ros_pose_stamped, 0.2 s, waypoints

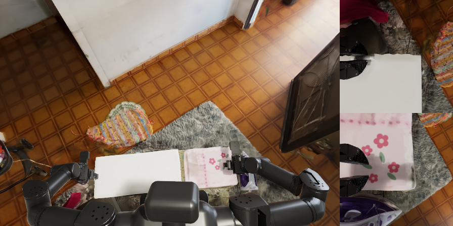R 268 -350 88, 16 -1 -99, -2 -100 1, 23. L 246 497 24, 1 0 -100, 4 -100 0, 9. Camera 68 -5 1410, 40 0 -92, -5 -100 -2
right_pose: {position: {x: 0.2685, y: -0.3504, z: 0.0879}, orientation: {x: 0.997, y: -0.008, z: 0.082, w: 0.006}}
right_gripper: {position: 0.0229}
left_pose: {position: {x: 0.2458, y: 0.4967, z: 0.0242}, orientation: {x: 1.000, y: 0.021, z: 0.004, w: 0.001}}
left_gripper: {position: 0.0092}

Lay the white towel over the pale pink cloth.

right_pose: {position: {x: 0.2718, y: -0.3250, z: 0.0906}, orientation: {x: 0.997, y: -0.005, z: 0.076, w: 0.000}}
right_gripper: {position: 0.0363}
left_pose: {position: {x: 0.2459, y: 0.4968, z: 0.0242}, orientation: {x: 1.000, y: 0.021, z: 0.004, w: 0.001}}
left_gripper: {position: 0.0000}
